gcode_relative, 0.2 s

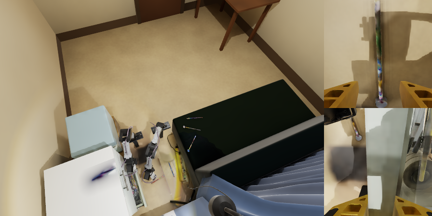R 257 -237 183, -1 3 -100, 1 -100 -3, 20. L 358 -110 -61, -1 0 -100, 28 -96 0, 42. Camera 609 -64 1914, -43 17 -89, 36 93 0

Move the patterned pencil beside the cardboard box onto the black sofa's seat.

T1 G91 G1 X0.0 Y0.0 Z0.0 A0.0 B0.0 C0.0 S0.0
T2 G91 G1 X-2.1 Y-0.3 Z-3.4 A0.0 B0.0 C0.0 S42.3
